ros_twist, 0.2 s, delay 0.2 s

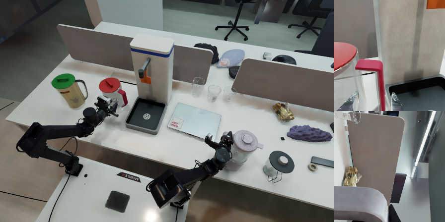R 322 -483 245, 97 -23 -1, 2 7 100, 24. L 388 191 214, 97 -24 -2, -24 -97 -4, 35. Camera -210 -290 1056, 58 15 -80, 27 -96 1

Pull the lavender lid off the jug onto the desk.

right_twist: {linear: {x: -0.001, y: -0.005, z: 0.003}, angular: {x: 0.03, y: -0.02, z: -0.03}}
right_gripper: {position: 0.000}
left_twist: {linear: {x: -0.029, y: 0.005, z: 0.025}, angular: {x: 0.03, y: 0.10, z: -0.02}}
left_gripper: {position: 0.036}
